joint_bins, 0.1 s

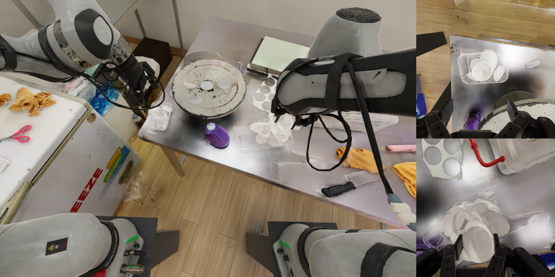R joints 4 -17 3 -156 2 138 34, 382 -258 146, -1 0 -100, -49 -87 1, 53. L joints 13 -1 -18 -137 -23 132 -69, 473 210 158, -5 -27 -96, 98 -18 0, 89. Camera 52 -16 688, 44 3 -90, 3 -100 -2

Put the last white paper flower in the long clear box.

132 128 130 128 129 129 127 35 128 128 128 128 128 128 128 255
